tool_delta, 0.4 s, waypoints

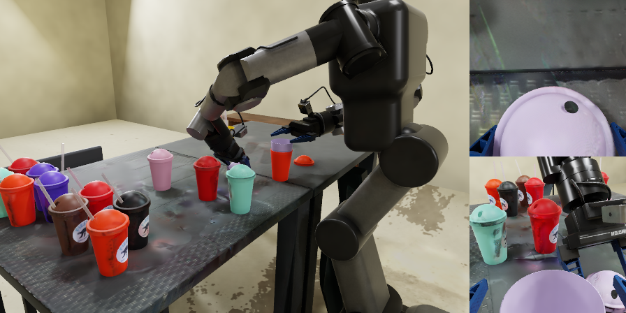R 176 302 1181, -84 14 -53, -54 0 84, 100. L 19 422 1202, 41 74 53, 79 0 -61, 85. Camera 459, 0 30 95, 100 -1 0

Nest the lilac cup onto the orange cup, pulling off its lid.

R500500500500500500501 L484499518500500500459
